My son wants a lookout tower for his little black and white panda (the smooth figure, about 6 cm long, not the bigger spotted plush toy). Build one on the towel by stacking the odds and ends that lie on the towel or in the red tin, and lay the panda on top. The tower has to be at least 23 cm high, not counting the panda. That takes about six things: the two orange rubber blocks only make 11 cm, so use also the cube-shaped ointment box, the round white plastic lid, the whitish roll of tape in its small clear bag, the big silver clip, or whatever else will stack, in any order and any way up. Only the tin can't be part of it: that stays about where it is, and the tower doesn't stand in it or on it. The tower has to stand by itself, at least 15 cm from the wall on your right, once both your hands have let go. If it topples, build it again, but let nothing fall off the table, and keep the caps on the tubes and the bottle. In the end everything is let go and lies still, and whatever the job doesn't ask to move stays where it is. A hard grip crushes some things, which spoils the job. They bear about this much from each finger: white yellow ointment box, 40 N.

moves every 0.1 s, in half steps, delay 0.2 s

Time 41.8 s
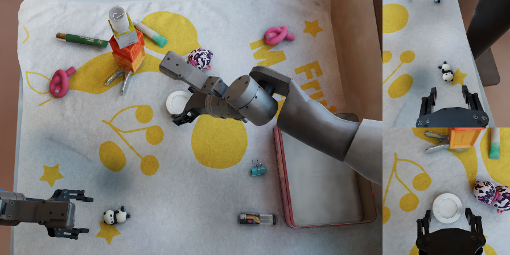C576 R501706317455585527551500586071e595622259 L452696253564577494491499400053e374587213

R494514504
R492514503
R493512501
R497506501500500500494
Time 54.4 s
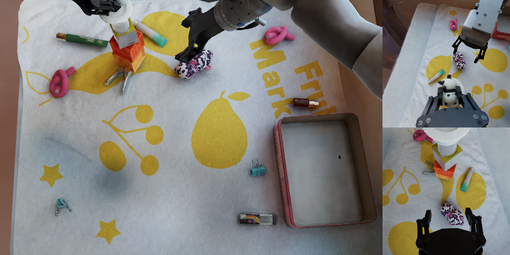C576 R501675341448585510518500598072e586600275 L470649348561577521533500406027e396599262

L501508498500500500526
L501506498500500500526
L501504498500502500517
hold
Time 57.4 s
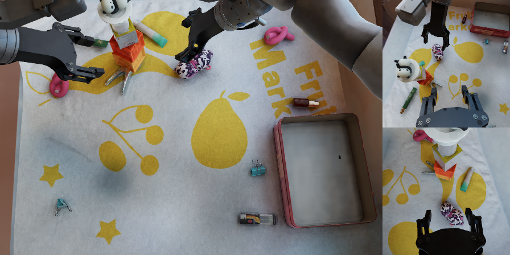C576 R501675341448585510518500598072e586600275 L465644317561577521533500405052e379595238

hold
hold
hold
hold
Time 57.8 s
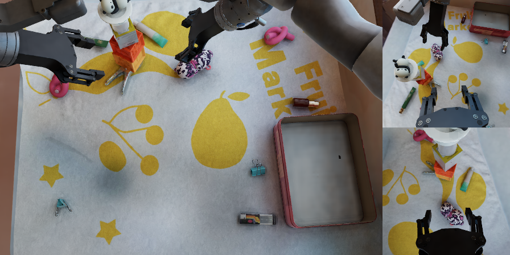C576 R501675341448585510518500598072e586600275 L464644316561577521533500405052e379595237

hold
hold
hold
hold
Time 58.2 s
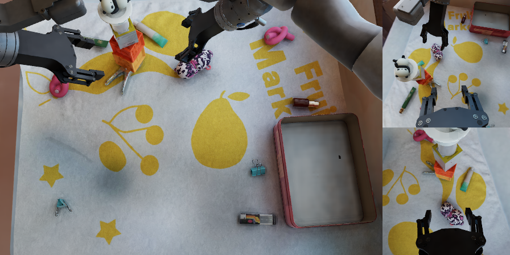C576 R501675341448585510518500598072e586600275 L464644316561577521533500405052e379595237

hold
hold
hold
hold
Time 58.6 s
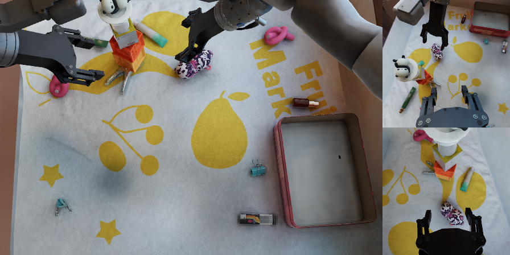C576 R501675341448585510518500598072e586600275 L464644316561577521533500405052e379595237

done
